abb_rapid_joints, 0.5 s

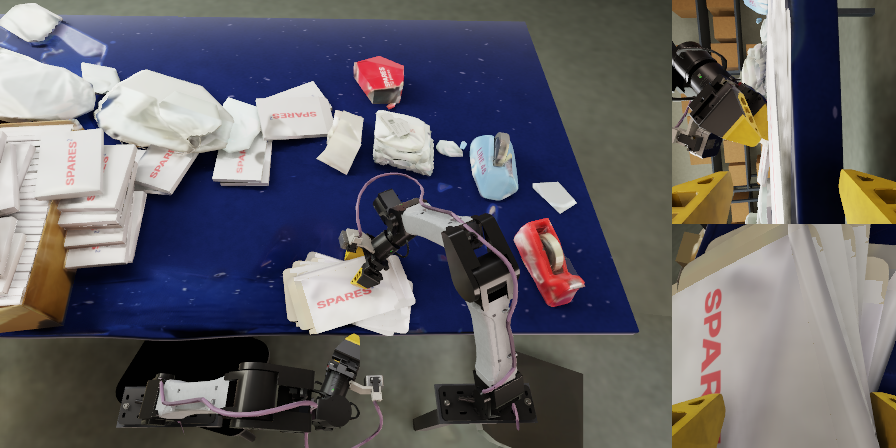R joints 24 129 84 -45 -50 -66, 310 -60 25, -32 70 -64, 94 14 -32, 74. L joints -93 142 45 80 -68 74, 131 -57 9, 91 -41 -10, -9 3 -100, 55. Camera -93 4 977, 49 -2 -87, -1 -100 2
T_ROB_R: MoveAbsJ [24.5,128.6,83.5,-45.2,-50.5,-66.1], vmax, fine, tool0;
T_ROB_R: g_MoveTo 74.0;
T_ROB_L: MoveAbsJ [-93.4,141.5,45.3,80.5,-68.2,74.5], vmax, fine, tool0;
T_ROB_L: g_MoveTo 54.9;

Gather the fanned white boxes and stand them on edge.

T_ROB_R: MoveAbsJ [27.0,120.2,70.5,-37.7,-48.9,-61.0], vmax, fine, tool0;
T_ROB_R: g_MoveTo 73.6;
T_ROB_L: MoveAbsJ [-93.3,141.5,45.4,80.5,-68.2,74.5], vmax, fine, tool0;
T_ROB_L: g_MoveTo 54.1;
